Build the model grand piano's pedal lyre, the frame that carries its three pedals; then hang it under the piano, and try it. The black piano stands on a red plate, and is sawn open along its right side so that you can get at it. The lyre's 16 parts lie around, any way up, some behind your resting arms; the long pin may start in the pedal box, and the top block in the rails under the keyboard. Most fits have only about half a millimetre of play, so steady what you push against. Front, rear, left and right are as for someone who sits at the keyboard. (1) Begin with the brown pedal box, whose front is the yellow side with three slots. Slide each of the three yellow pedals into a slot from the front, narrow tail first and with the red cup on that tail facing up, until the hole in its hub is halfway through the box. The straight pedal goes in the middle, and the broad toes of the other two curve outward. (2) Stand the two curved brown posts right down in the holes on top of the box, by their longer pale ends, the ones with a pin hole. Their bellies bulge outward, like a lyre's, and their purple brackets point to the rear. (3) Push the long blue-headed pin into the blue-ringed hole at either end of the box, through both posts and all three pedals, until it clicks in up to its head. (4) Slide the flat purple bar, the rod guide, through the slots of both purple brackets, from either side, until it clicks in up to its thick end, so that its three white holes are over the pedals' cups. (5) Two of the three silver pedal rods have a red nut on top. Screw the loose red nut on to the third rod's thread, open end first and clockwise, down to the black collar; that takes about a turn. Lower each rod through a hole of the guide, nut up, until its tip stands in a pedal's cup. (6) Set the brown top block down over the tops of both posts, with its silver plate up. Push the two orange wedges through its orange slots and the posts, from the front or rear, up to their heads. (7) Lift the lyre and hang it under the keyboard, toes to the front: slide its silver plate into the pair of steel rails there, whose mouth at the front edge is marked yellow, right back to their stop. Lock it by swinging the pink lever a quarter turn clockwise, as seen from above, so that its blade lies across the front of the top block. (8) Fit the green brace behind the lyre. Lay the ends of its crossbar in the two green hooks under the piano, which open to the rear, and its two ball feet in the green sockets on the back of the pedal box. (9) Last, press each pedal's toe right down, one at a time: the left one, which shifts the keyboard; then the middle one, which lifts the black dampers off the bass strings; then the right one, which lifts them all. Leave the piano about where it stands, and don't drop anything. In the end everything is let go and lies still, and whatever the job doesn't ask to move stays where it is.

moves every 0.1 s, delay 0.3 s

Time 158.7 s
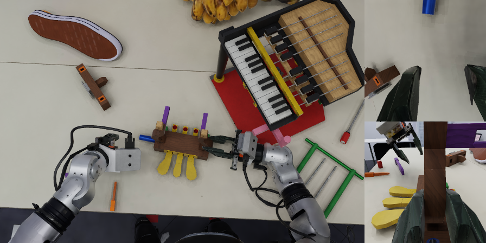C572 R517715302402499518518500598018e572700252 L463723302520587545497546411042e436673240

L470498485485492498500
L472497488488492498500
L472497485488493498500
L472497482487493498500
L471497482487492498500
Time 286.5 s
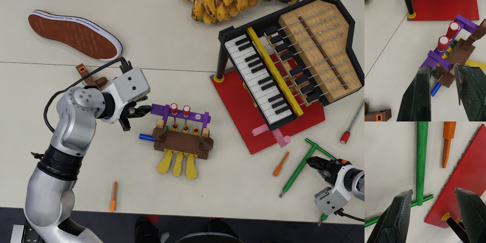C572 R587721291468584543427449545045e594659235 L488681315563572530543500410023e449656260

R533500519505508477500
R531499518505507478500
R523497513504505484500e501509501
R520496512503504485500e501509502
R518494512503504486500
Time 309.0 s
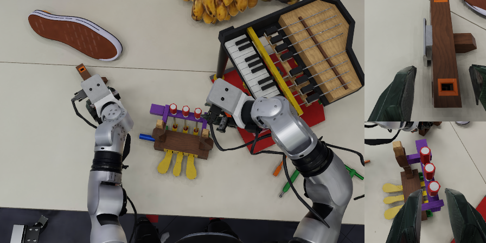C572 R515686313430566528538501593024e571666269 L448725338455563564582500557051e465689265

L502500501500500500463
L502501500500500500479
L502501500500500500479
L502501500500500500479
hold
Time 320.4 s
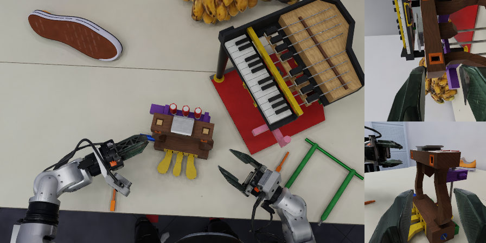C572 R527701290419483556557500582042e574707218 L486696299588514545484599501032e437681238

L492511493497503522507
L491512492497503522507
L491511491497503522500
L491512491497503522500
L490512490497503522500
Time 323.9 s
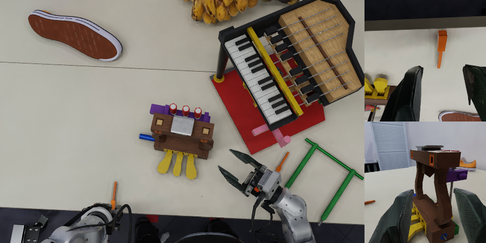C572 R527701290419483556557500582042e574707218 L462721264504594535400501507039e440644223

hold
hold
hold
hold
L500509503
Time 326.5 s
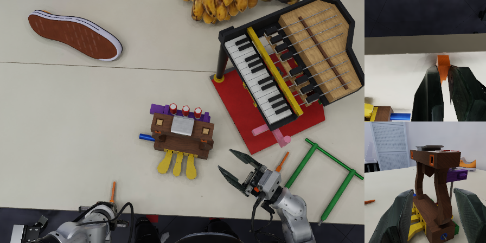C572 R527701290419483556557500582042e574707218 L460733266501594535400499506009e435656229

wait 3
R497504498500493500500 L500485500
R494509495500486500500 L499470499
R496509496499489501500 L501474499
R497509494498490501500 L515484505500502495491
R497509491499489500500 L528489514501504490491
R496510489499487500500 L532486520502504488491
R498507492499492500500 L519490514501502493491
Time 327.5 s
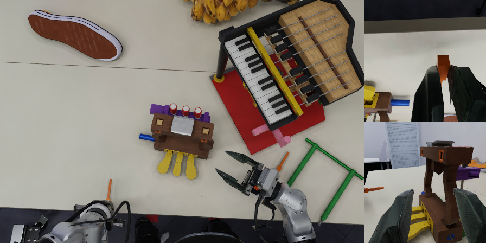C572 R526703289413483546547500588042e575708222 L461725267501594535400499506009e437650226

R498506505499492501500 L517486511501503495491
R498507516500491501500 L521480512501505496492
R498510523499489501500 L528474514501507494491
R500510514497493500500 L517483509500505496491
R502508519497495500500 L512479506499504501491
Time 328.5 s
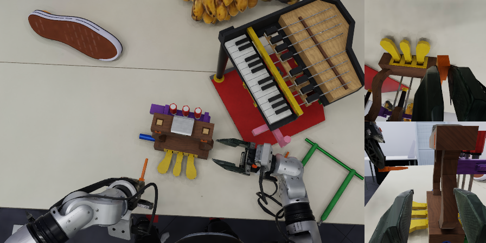C572 R523707298404483520520499598042e571707241 L482709277521591535403514522009e435659236

R502499502 L507479512499497506492
R501498502 L503484510498495506492
R501498502 L502487508499496505492
R501497501e505496503 L502489507499496504492e508488510
R500498501e505496503 L501491506500497503492e506485506
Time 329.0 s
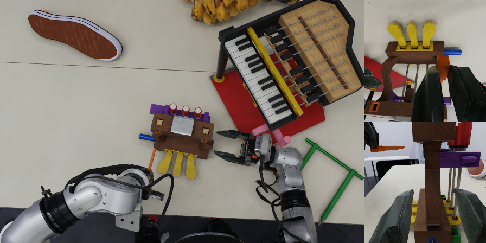C572 R523710302403483519519502598042e568705248 L486700281513593535403505523009e439662247

L501496507
L501501507
L502498510
L501496512e504491502
L501496510e503488500
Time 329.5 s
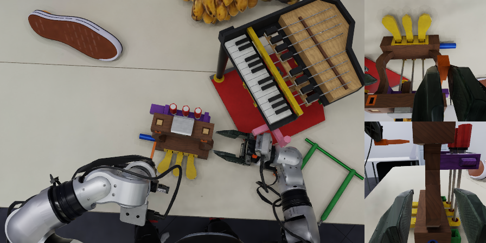C572 R523709302403482519519502598042e569704248 L487696283506594534402499520009e442658252

L499498506
L499500503
L500497504
L500496504
L500496504
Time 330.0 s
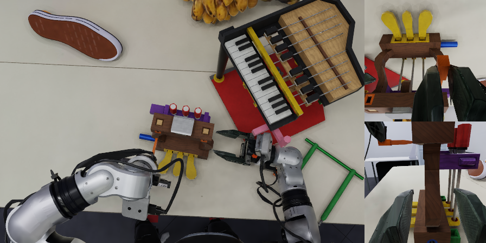C572 R523709302403482519519502598042e569704248 L487697285506594533402499520009e443656253

L500497503
L500497502
L501498501
hold
hold
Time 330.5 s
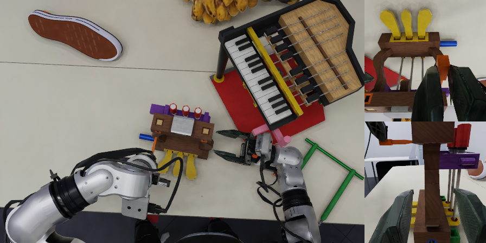C572 R523709302403482519519502598042e569704248 L487696286506594534402500520009e443656253

hold
R492498502
R486497503
R482497502
R486498500
R488499500
R489499500
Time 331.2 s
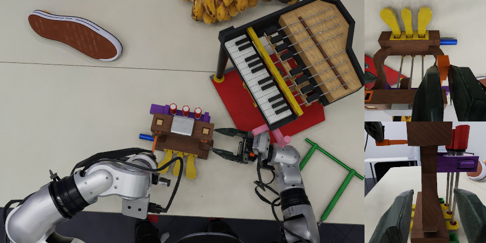C572 R520708303404482520520502598042e568704249 L487696286507594534402500519009e443656253

R488498500
R489498500
R489498500
R490499500
R493499499
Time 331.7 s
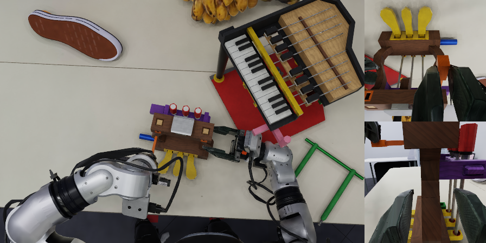C572 R517708304404482520520502598042e567705250 L487696286507594534402500519009e443656253

R495500499
R497500498501498499460
R497500498501498500460
R498501498501499500473
R499501500500500500484
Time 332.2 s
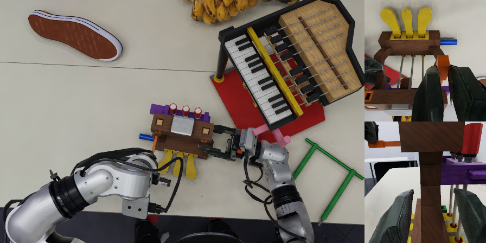C572 R514707304404482520520502598035e566705250 L487696286507594534402500520009e443656253

R499501500500500499484
R499501500499500500484
hold
R499502500
hold
hold
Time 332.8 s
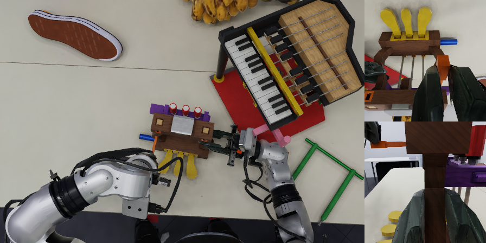C572 R514707304403482518519501598018e566704251 L487696286507594534402500520009e443656253

hold
hold
L500499502
L500499504
L500499506499499500491
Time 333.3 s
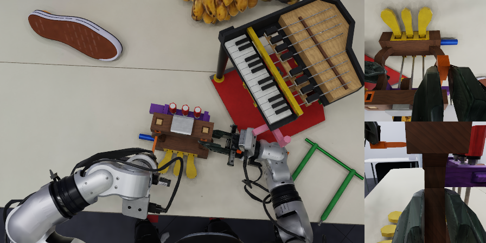C572 R514707304403482519519501598018e565705251 L487696286507594534402500520009e443656253

L501500506
L500500504e503492500
L499500502e502490498
L498502503
L498505503
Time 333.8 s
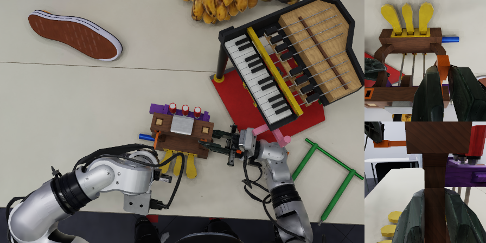C572 R514707304403482519519501598018e565705251 L488695288507594534402500519009e444656254

L499502507
L500501508
L500501507
L500501504e502494500
Le501494499
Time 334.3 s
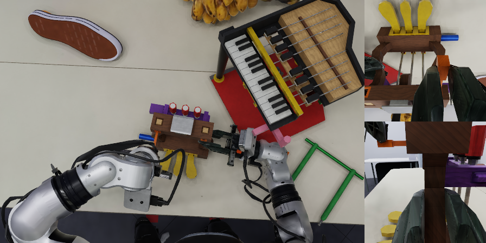C572 R514707304403482519519501598018e565705251 L488695289506594534402500519010e445653254

hold
L499502500
hold
hold
hold
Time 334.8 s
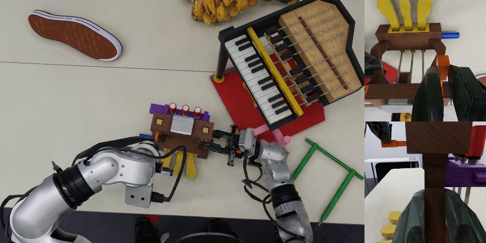C572 R514707304403482519519501598018e565705251 L488696291506594534402499519010e446652255

hold
L499500503
L500499506
L500499506
L501499507
L501499507
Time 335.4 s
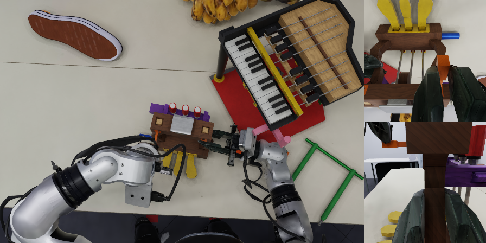C572 R514707304403482519519501598018e565705251 L488696291507594533402500519010e446652255

L501499506
L500499503
L500499502
hold
hold
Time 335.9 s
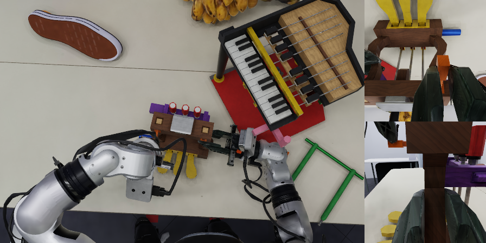C572 R514707304403482519519501598018e565705251 L489696294507594533402500519010e447652257

hold
hold
L500499503
L500499506
L500500506
L500499507
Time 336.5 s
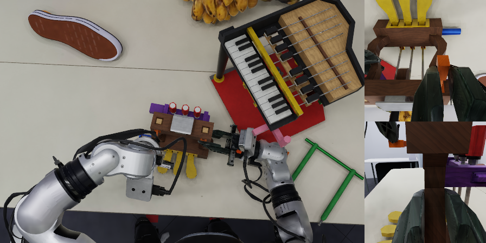C572 R514707304403482519519501598018e565705251 L489695294507594533402500519010e447652257

L500499507
L500499507
L500499504
L499499502
hold
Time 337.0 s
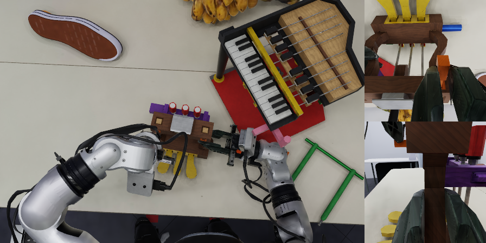C572 R514707304403482519519501598018e565705251 L489695297507594533402500519010e449652258

hold
L499499502500500501491
L499499503
R499501497501498499490 L500499507
R497501495502495499490 L501499510
R496501493502494499490 L501499512
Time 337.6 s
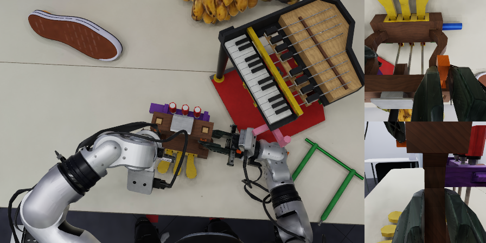C572 R514707304404482519519501598018e565704251 L489695297506594533402500520010e450652259

R496501493502494499490 L501499511
R496501492502494499490 L501499508
R496501492502495499490 L501499505
R497501492502495499490 L501499503
R497501492502495499490 L501499502
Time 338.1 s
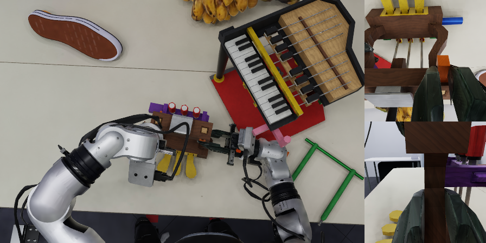C572 R513707304403482516516500599018e565704252 L490695301505594532402499520010e452653261

R497501492502495499490 L501499502
R497501491501495499490 L501499502
R497501491501496499490 L501499502
R499501494501498500490 L501499501
R501500497500500500490 L501499500
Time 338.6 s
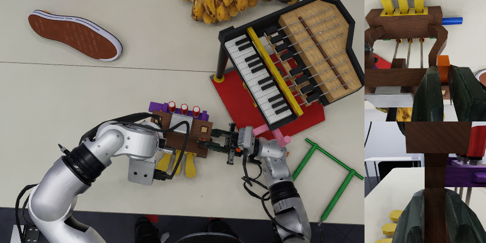C572 R513707304403482516516499599018e564704252 L489695301505595532402498520010e452653261

R502500500499502500490 L501499499
R503500501498504500490 L500499499e499494497
R503500501 Le500494497
R503500500
R503500500
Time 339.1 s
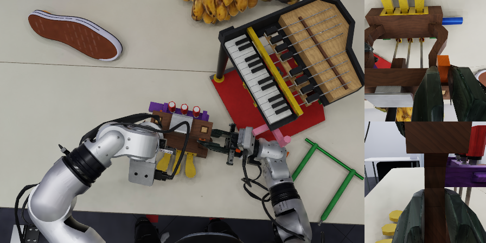C572 R513707304403482518518500598018e565704252 L490695301505594533402499519009e452652261

R503500500
R503500500
R503500500
R502500500
hold
hold
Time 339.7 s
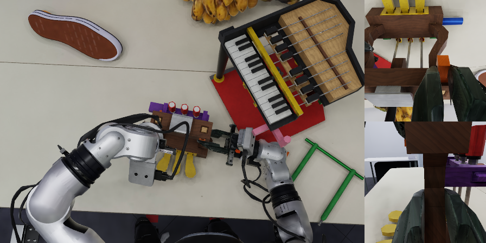C572 R513707304403482519519500598018e565705251 L490695301505594533402499519009e452651261

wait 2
R501500500500500500516 L500500500499500500514
R501500500500500500516 L500500500499500500508
R501499501501500501512
R498493503503500502500 L501503497
R498493503503501502500 L501503497
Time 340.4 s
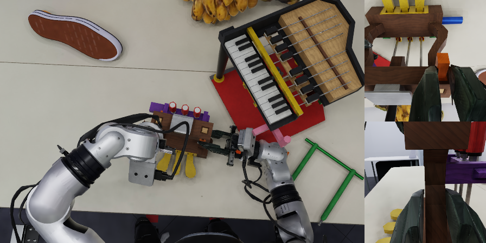C572 R514709303403484519519502598026e566705250 L489695301505594534402499519015e452651261

R498494502 L501503498
R499495501 L501502498
R499497501
R499498500
R509499499 L500491498
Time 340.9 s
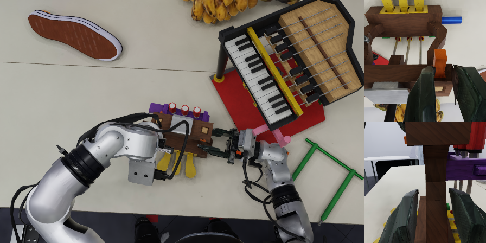C572 R514708304403483519519501598032e566705250 L489695301505594533402499519017e452651261

R519500498 L499480496
R526502496 L499473494
R527505495 L498473493
R522510483498502495500 L497484494499499495500
R517513471498502491500 L495493495498498490500
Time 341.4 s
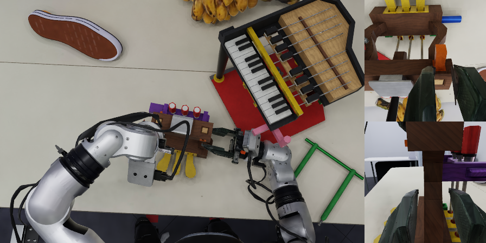C572 R517707303403482519519500598032e567704249 L490691300505594533402499520017e452649260

R510511462499500488500 L495499496497497487500
R508510462502498486500 L497499496497497484500
R512512463503499483500 L497500496497496483500
R510509472503499486500 L498499497498496486500
R513509477504500485500 L500499496497495485500
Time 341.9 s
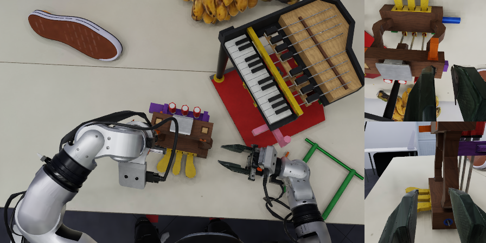C572 R527713291402495521521500598032e577703237 L487686298516594529402512515017e448648256

R518510479505500482500 L500500495496494483500
R524512481507500479509 L499501495494492480517
R524510485509499479509 L500501495494492480517
R524509491510499479505 L500501495495491480509
R525509494509498479500 L500501495495491480500
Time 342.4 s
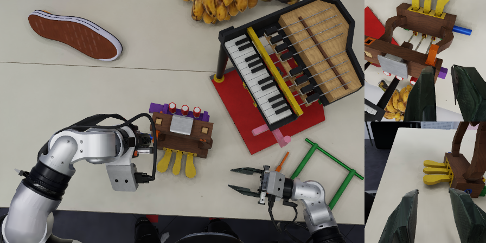C572 R533717280403516520519491598034e585698227 L485687296534590526406534505020e443651251

R525508499509498479500 L502501495494491481500
R526508501509497479500 L503500495494491481500
R525507503510497479500 L503501495494490481500
R525507504510497479500 L502503495493489481500
R525507506509496479500 L503503496493489481500
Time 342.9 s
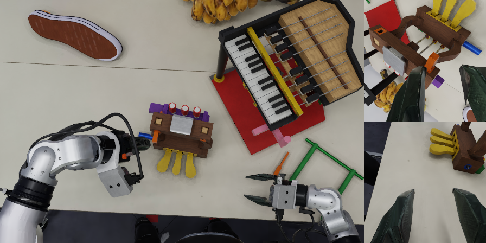C572 R544721277413544521508471595040e591690223 L484689293557579524422561486033e439654244

R526506508509496479500 L503502496493489481500
R525506510509495479500 L503502496493488481500
R526506510508496479500 L503503496492488481500
R525505511508495479500 L504503497492488482500
R525505511508495479500 L504503497492488482500
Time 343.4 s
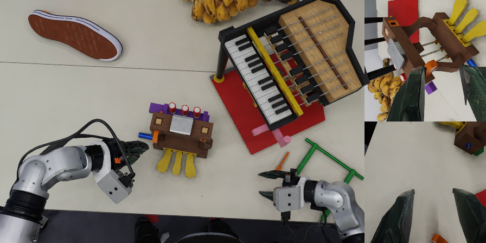C572 R552722280427565522490457590040e593684225 L485691291572564527445576466033e437656238

R523504512507494479500 L504503498492488482500
R523505511506494478500 L504504498492487482500
R522504509505493478500 L504504498492487482500
R521504508504493478500 L504504498492487482500
R517503508503492479500 L505504498492487482500
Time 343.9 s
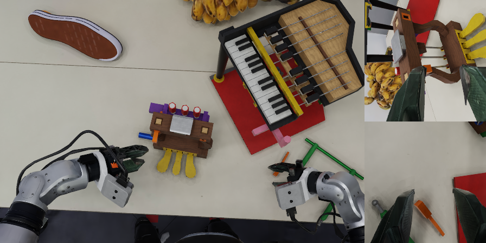C572 R560723285446580525467452581040e594681228 L486693290581548534474581448033e436657235

R516503507503492479500 L504504498491487483500
R515503505501492478500 L504505499491487483500
R514503504500492477500 L505505499491487483500
R511502502499492478500 L506505499491487483500
R510503500498493478500 L506505499491487483500
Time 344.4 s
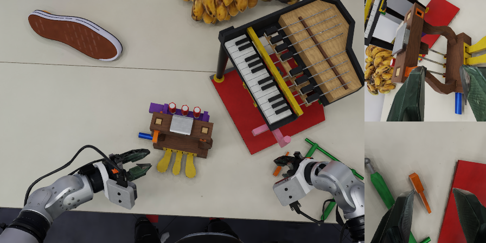C572 R564723289465590525444459572040e594679233 L488695289584533544503578437033e435657233

R506502498497493479500 L507506500491487483500
R503501497496493479500 L507506500491487483500
R501501493495493479500e495493518 L507506500491487483500
R499501491494493479500e494492519 L507506501491487483500
R503503492495497485500 L508506501490487484500
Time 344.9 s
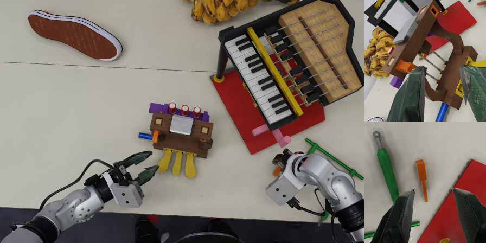C572 R564722289490597520424479561040e593678240 L491697289580518557534564431033e435660235

R505505494496500493500 L508506502490486484500
R508503498498502497500 L508505502491486484500
R506501501e502488501 L509506503491487484500
R507500502500503498500e502485501 L509505504491487484500
R506501500500503499500 L510505505491486484500
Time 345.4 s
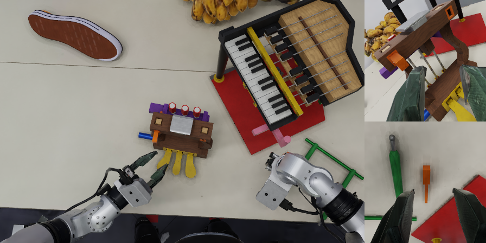C572 R562722287507599514416498554040e591676246 L495699290571507570561543434033e435666239

R502503499 L510503507492486485500
R502500501 L509501508493487487500
R501498503 L506501506495491490500e505518505
R501498502e500487502 L504500504496493493500e504515502
Re500486502 L504498505498494494500
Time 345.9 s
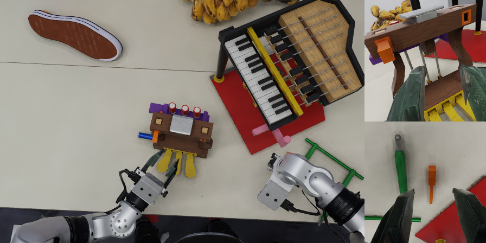C572 R564723286509599513417500555041e591673246 L500701294556502583581518445033e438675245

R501501498 L506496506499495494500
R499504496 L505498505498495494500
L504499505498494495500
R500499501 L503499503498496496500
R500499501 L502498501499498498500
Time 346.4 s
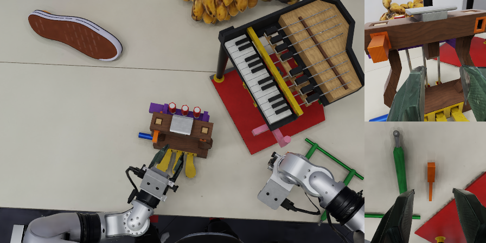C572 R564723287510599514417500555041e591670247 L502702297545501589589505455033e441681248

Re499493502 L501498499
Re499493502 L502498498
L503497497
R500502499 L503497497
L502497498
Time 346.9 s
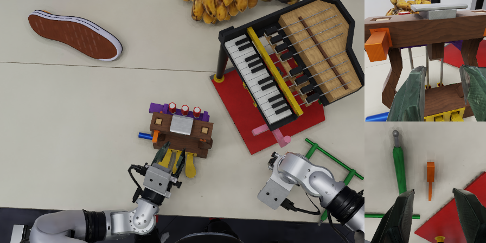C572 R564722287510598515417500555041e591669247 L502702299541502591591502459033e442683249

L501498499
hold
hold
hold
hold
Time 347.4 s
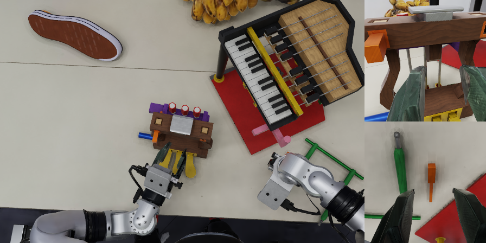C572 R564722287510599514417500555041e591669247 L503701298542501591591501458033e442683249

R501508501
R501515502
R502519502
R503516502
R503510502
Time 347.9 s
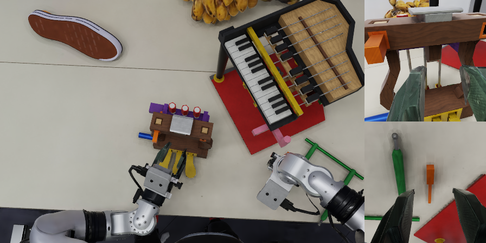C572 R564724287509599514417499555041e591669247 L503701298542501591591501458033e442683249

R502508502
R502508501
R501509501
R501509501
R501509501
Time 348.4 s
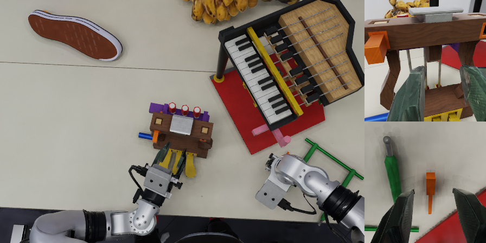C572 R564729288509599514417499556041e591672248 L503701298542501591591501458033e442683249

R502509501
R502506501
R502504500
R501502499
R501501499500500499460
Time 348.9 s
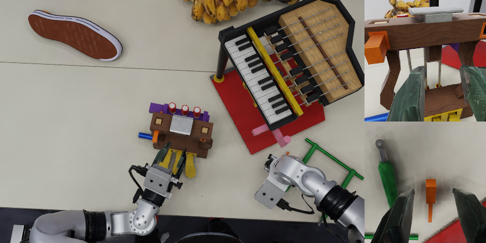C572 R564732288509599514417499556041e590673248 L503701298542501591591501458033e442683249

R500501499500500499460
R500501499500500500475
R499501499500499500492
R499501499500499500492
R500501499499500500492
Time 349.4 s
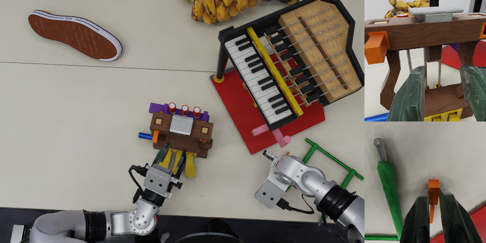C572 R565733288509599514417499556010e590674248 L503701298542501591591501458033e442683249

hold
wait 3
R500485500 L501500504500494499500
R500470499 L501500508501487499500
R499473500 L501500507501489500500
R485485495504498508492 L498500509501488501500
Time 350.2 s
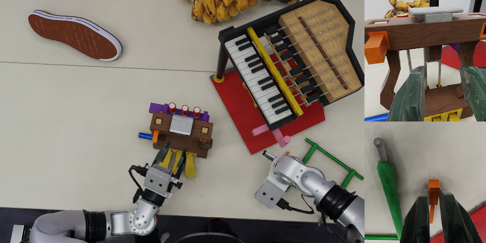C572 R565733288509599514417500556010e590673248 L503701298541501591591501459033e443684249

R473494490508497514492 L499500511501485500500
R467488484505497514492 L502500511500489500500
R465481482500496510492 L499501511500493501500
R468479480496496506492 L498501510e502505497
R473476479492496499492 L501502510e502506497
